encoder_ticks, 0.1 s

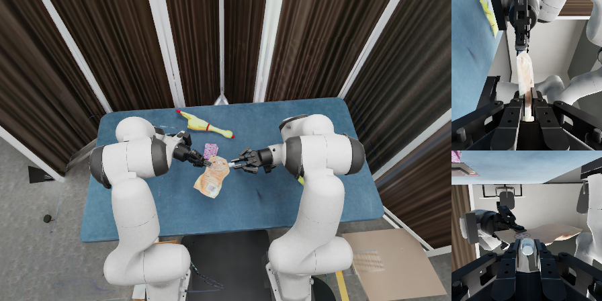R joints -1 29 -7 -131 74 81 -25, 411 -57 171, -19 98 0, -98 -19 3, 18. L joints 2 35 4 -116 -59 72 22, 407 64 183, -50 -87 0, 0 0 100, 7. Camera -112 22 1262, 48 -3 -88, -6 -100 0
2035,2383,1967,562,2888,2967,1766,18,2069,2449,2096,727,1376,2870,2297,7

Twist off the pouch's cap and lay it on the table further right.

2020,2382,1960,581,2854,2952,1754,0,2066,2450,2099,725,1378,2870,2298,0
